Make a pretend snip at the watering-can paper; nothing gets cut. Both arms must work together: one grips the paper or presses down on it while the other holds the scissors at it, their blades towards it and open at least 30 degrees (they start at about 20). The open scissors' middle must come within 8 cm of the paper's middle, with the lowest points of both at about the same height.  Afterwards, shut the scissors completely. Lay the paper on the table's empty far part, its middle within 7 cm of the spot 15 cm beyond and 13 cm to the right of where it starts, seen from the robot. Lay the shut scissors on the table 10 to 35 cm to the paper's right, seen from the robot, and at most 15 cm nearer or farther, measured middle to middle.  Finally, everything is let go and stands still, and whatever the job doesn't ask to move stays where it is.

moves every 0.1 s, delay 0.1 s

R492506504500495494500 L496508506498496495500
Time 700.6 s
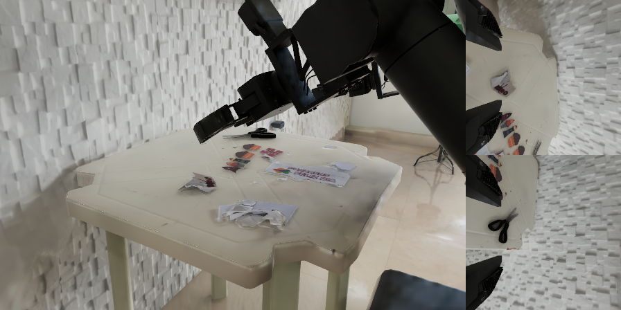C520 R544541493411527536538500593083e677517433 L488542399438558553564498577082e577531318

R483513509500490487500 L491516513496492490500
R479509514502488486493e478519568 L488514522497491489500
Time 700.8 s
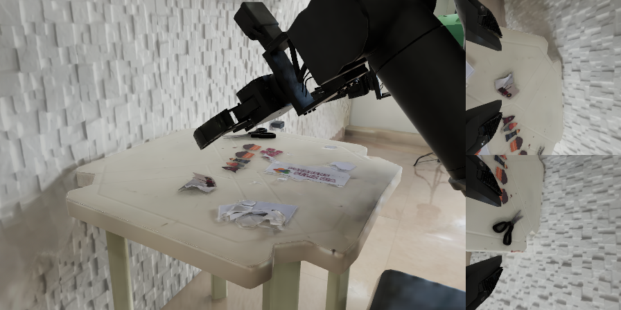C520 R542545493411534531533499595083e676519438 L487545400438562548560498580082e575534324

R479507514502488486493e473515570 L487517519496490488500e453506531
R482511515502488485477 L488519519495490486500e458503532
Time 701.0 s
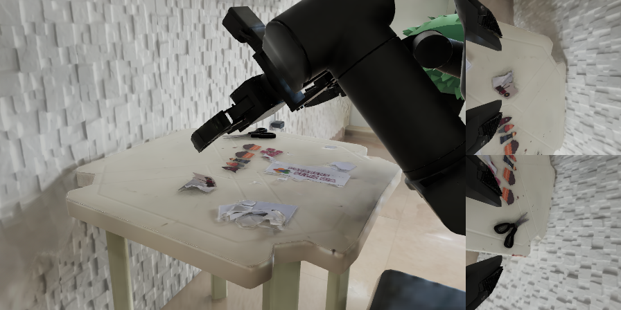C520 R538547495413543523523496597081e671523451 L485548402439567543554496584082e567536331

R481510513501488486479 L490520520495490485500e460500527
R482510513502488486468 L491520520495490485500e452491497
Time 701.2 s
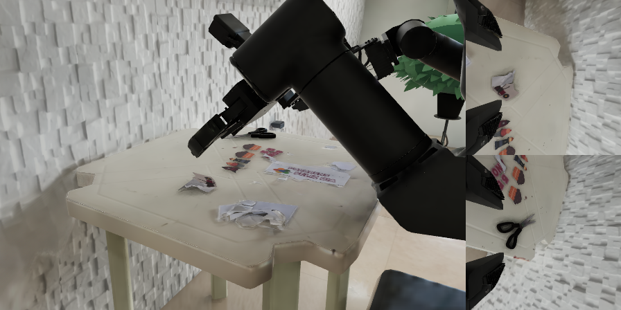C520 R535550497417553515514494599070e664525464 L483551405443574535547495588082e560536335

R483512511501488486476 L493519519495491486500
R484513510501488485468 L493519511494492488500
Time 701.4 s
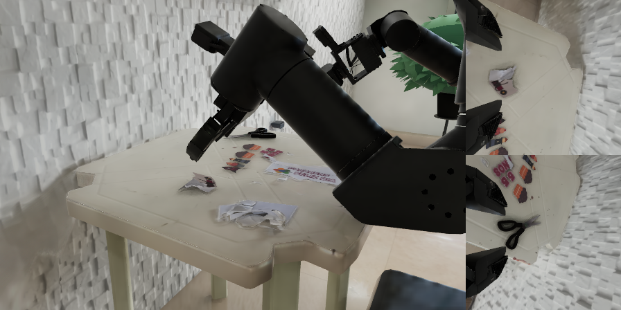C520 R531553499422561508504492600052e656524476 L481555409449581529539491592082e550534334

R485514509501488485477 L494520508493492489500
R486513508501488485469 L495519508493491489500e435453484
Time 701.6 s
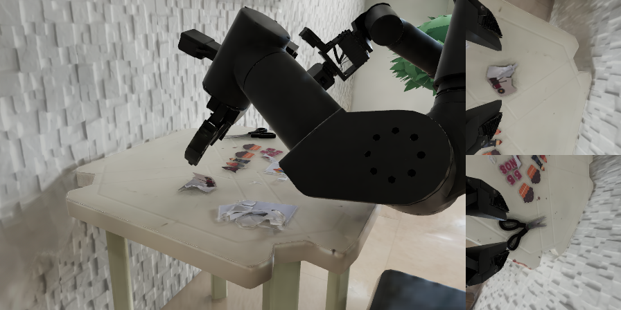C520 R529556501428570502494492600035e649521486 L480559412455586523532491594082e536526325

R489514507501488485478 L494516507493492490500e446459498
R492508505501493491486 L495510504495496494500
